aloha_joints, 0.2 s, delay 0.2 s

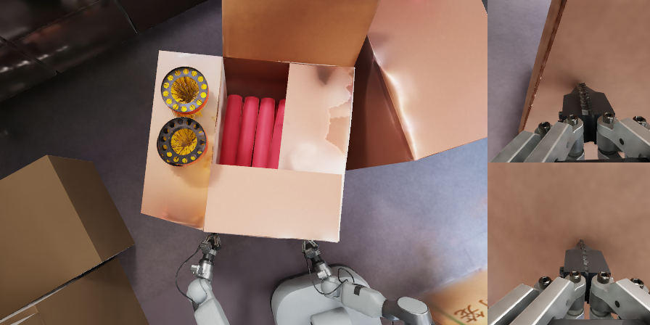R joints -48 86 -58 40 27 26 54, 430 38 397, 94 15 -31, 26 -91 32, 0. L joints 42 -49 3 -34 -61 -4 45, 564 434 490, 77 -42 -48, -25 -89 38, 0. Camera 723 268 1794, 8 -2 -100, -24 -97 0
[0.737, -0.854, 0.057, -0.586, -1.059, -0.065, 0.794, 0.00, -0.831, 1.495, -1.015, 0.703, 0.465, 0.456, 0.949, 0.00]

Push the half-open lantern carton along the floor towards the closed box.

[0.738, -0.854, 0.052, -0.589, -1.055, -0.064, 0.794, 0.00, -0.829, 1.493, -1.015, 0.711, 0.464, 0.452, 0.949, 0.00]
